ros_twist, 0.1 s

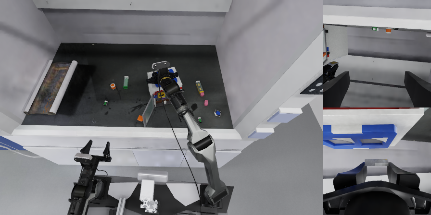R 543 10 233, 83 32 -46, -35 94 2, 38. L 187 282 90, 99 -8 -7, 7 100 -7, 86. Camera -86 -37 940, 51 2 -86, 6 -100 1

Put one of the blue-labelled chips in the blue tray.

right_twist: {linear: {x: -0.004, y: -0.002, z: -0.001}, angular: {x: 0.00, y: 0.00, z: 0.00}}
right_gripper: {position: 0.000}
left_twist: {linear: {x: 0.000, y: 0.000, z: 0.000}, angular: {x: 0.00, y: 0.00, z: 0.00}}
left_gripper: {position: 0.086}
